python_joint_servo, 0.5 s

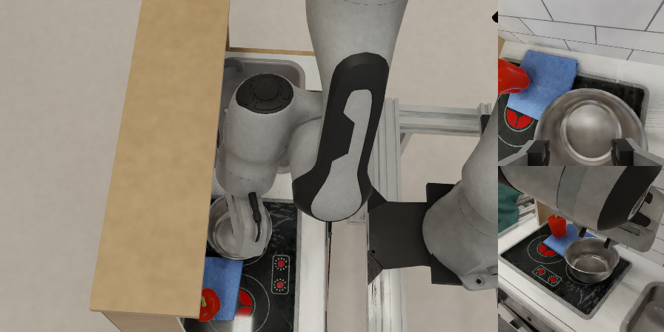R joints -48 24 33 -160 -26 184 40, 379 5 98, 14 23 -96, 25 -95 -18, 46. Camera 333 351 1033, 3 -42 -91, -100 -7 0
arm.servo_j([-0.837, 0.421, 0.580, -2.787, -0.459, 3.218, 0.695])
arm.gripper.move(0.046)

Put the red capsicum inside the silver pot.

arm.servo_j([-0.142, 0.321, 0.234, -2.804, -0.255, 3.321, 0.750])
arm.gripper.move(0.062)
